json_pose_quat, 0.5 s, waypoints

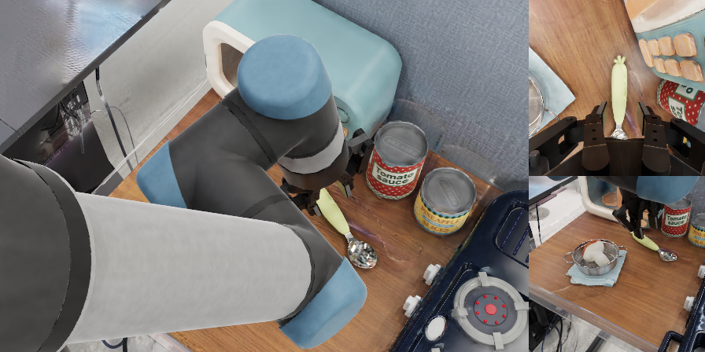R 417 10 57, 23 -10 -97, 89 -38 25, 35. Camera 19 -185 847, 41 30 -86, 59 -81 0
{"arm": {"position": [0.417, 0.010, 0.057], "rotation": [0.104, 0.828, 0.547, 0.068], "gripper": 0.035}}

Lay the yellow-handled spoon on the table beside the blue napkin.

{"arm": {"position": [0.422, 0.012, 0.026], "rotation": [0.102, 0.828, 0.548, 0.066]}}
